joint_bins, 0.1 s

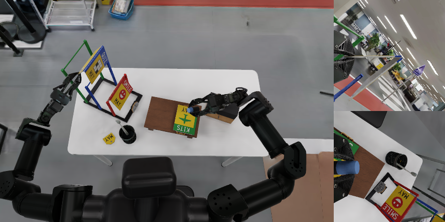R joints -67 -67 69 -94 -32 -9 67, 460 -177 285, 0 75 -67, 92 26 30, 24. L joints -13 63 -16 -81 26 -31 -14, 601 381 359, 87 -48 7, -33 -70 -63, 4. Camera 35 -48 1315, 37 -1 -93, 2 -100 2

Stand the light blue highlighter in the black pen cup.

128 128 128 128 128 128 128 39 128 128 128 128 128 128 128 0
